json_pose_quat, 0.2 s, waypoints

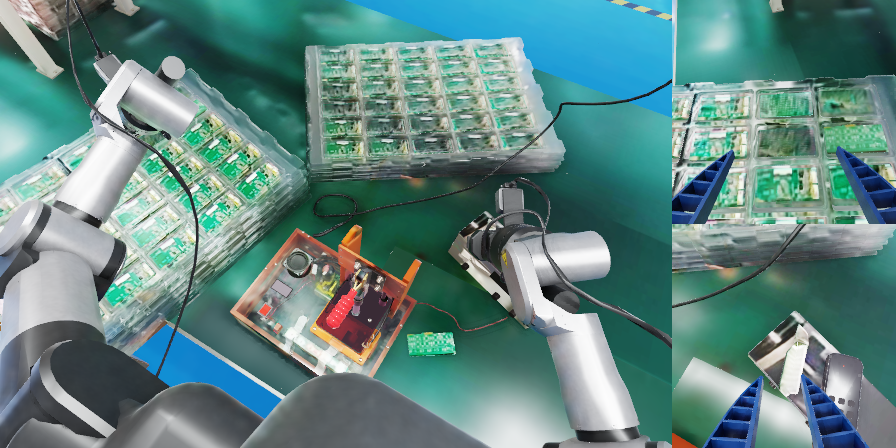R 582 -70 155, 51 21 -83, 44 -90 4, 37. L 421 693 246, 17 69 -70, 97 -24 0, 101. Camera 109 18 917, 41 23 -88, 50 -87 0
{"right": {"position": [0.582, -0.070, 0.155], "rotation": [0.046, -0.931, -0.224, -0.284], "gripper": 0.037}, "left": {"position": [0.421, 0.693, 0.246], "rotation": [0.236, -0.728, -0.568, -0.303], "gripper": 0.101}}

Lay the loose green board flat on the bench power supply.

{"right": {"position": [0.564, -0.073, 0.153], "rotation": [0.052, -0.915, -0.297, -0.268]}, "left": {"gripper": 0.102}}
